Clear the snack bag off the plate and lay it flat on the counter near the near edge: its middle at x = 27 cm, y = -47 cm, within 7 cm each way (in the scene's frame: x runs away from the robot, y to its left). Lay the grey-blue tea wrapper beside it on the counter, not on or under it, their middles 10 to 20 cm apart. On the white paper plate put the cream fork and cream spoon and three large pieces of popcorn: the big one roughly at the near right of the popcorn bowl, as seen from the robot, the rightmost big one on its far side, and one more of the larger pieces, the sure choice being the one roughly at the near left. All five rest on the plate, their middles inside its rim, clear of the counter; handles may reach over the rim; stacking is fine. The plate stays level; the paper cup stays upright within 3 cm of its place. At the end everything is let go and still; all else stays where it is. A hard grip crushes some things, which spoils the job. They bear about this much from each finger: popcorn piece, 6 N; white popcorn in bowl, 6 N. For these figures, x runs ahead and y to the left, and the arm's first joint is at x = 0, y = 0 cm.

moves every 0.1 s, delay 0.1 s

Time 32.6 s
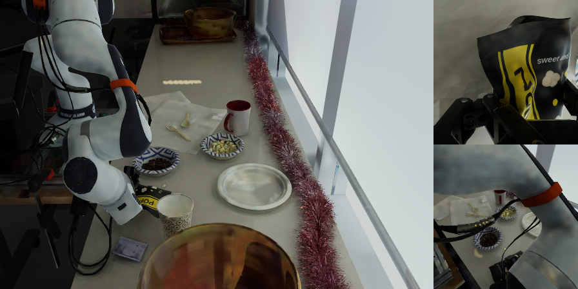C532 R441678463512572568514431571064e402557510

R499501499
hold
hold
hold
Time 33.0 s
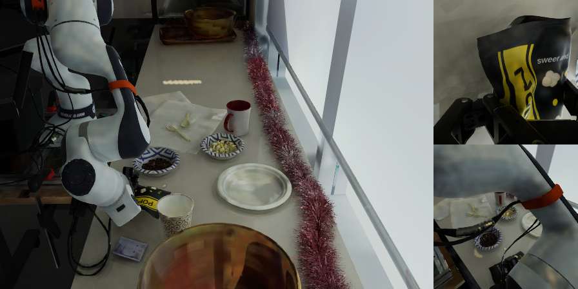C532 R440678462513572568514431571064e402557509

hold
hold
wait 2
R499500500500500500524
R499500500500500500524
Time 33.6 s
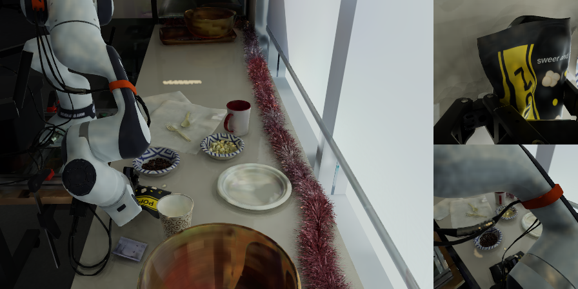C532 R440678462513572568514431571064e402557509

R500500500500500500523
R500500500500500500514
R500500500500500500506
hold
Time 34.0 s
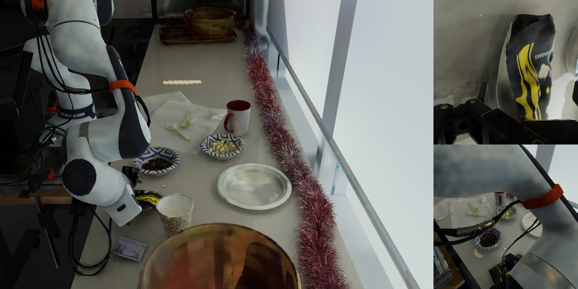C532 R440678462513572568514431571087e402557509

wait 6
R498493494
R497486487
R495477478
R494471471
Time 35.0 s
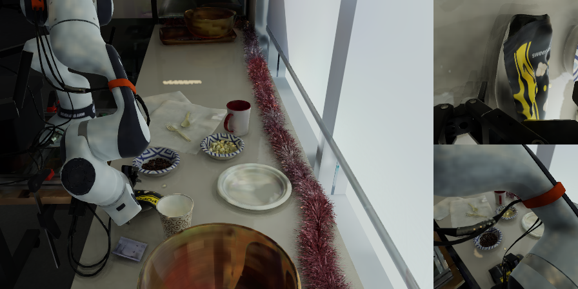C532 R440675460512572568513430571087e401557509

R495466471
R496463474
R503464490498500501500
R510466504496498501500
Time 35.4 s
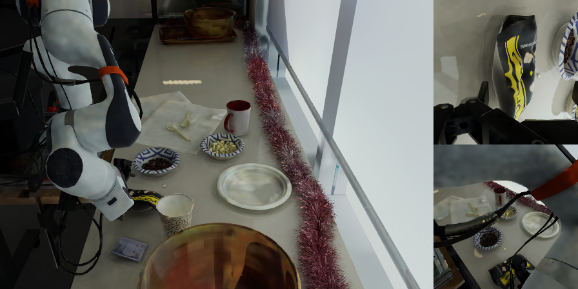C532 R438664453513572568512431571087e400556509

R523473526492496499500
R533478544488493498500
R540487559484492497500
R543495570482490496500
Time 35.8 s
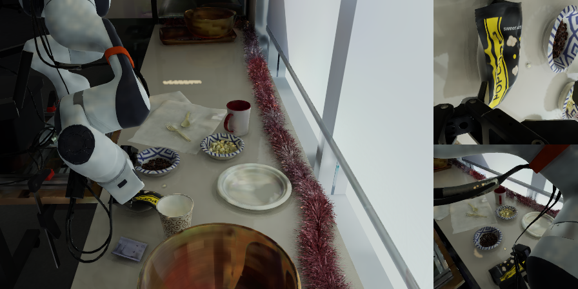C532 R447658458510577563505436577087e400550516

R541500575481491495460
R538504576481491494460
R534506574481492493460
R532506572481492492460
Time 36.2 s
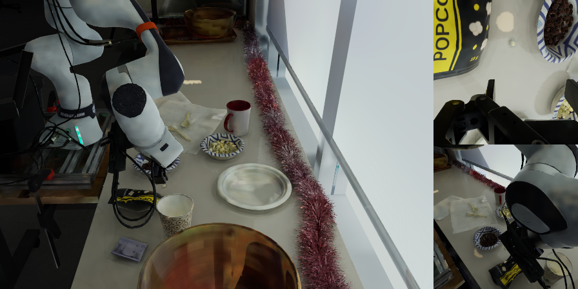C532 R462659475508585552494448585070e401540529

R532506569481493491460
R533505568481493490466
R534504567482494489475
R536504567483495488484
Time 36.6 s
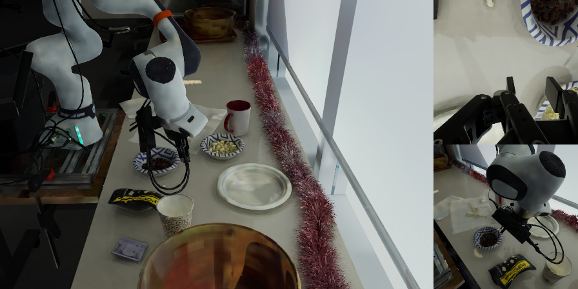C532 R477663497511593535478468592029e399533543

R536505566484496487493
R536506565485496487500
R533511561486497488500
R532515557487498488500
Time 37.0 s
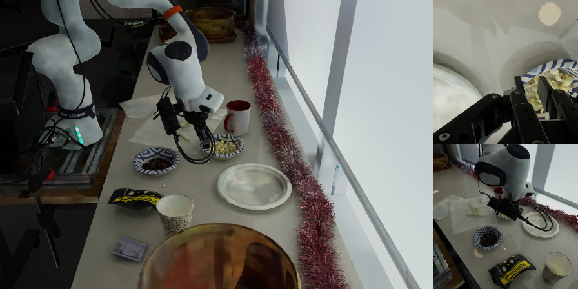C532 R491665516519596522467485593022e399530551

R521519540490500490500
R511523525493501493500
R502519508496502496500
R498514498498502498500
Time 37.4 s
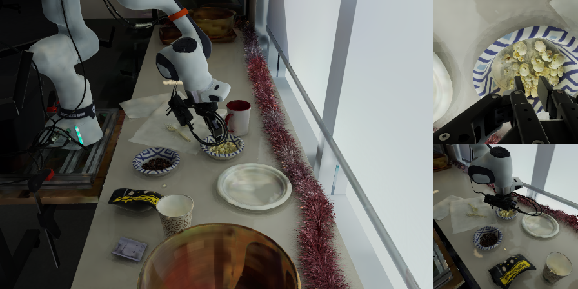C532 R498669528526595516464494593022e401530555

R497507494498502498500
R498503495498502498500
R499501495499502498500
R498501495499502498500
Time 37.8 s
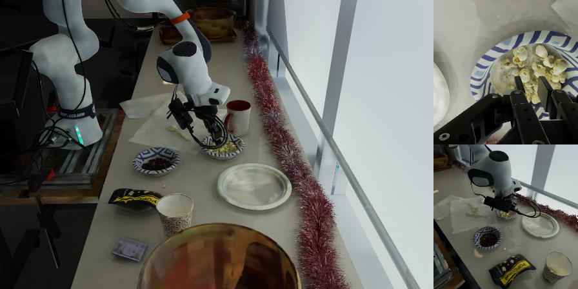C532 R498672528526595515464495593022e403531554

R498501497
R497502498
R497501499
R498501500
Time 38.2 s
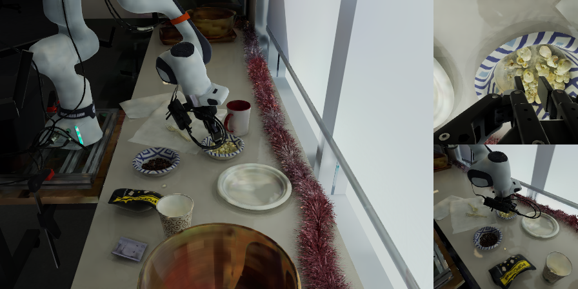C532 R497672527527595514465496594022e403531554

hold
hold
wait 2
R500506500
R499513499
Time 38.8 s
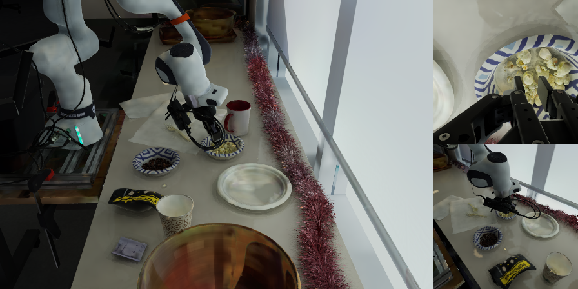C532 R497672527527595514465496594022e404532554

R499519499
R500523500
R501522501
R503518501
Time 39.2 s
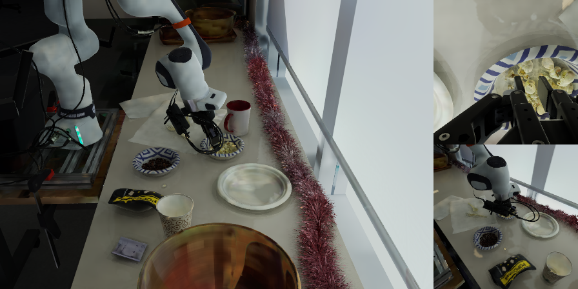C532 R496677527527595514466496594022e406533553

R504514500
R505512499
R506507499
R507505499
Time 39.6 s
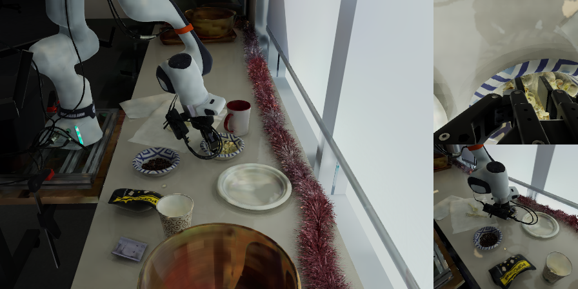C532 R495681527527595513465497594022e408534552

R507503499
R507503499
R507502499
R507502499
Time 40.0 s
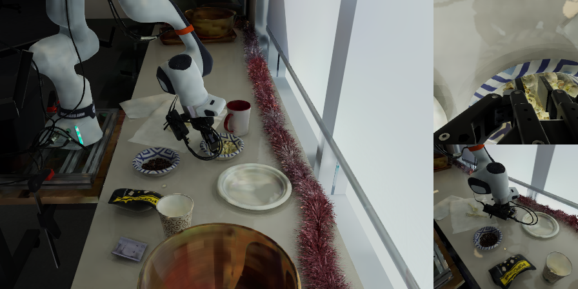C532 R495681527527595513465497594022e409535551

R506502499
R504501499
R502501500
hold
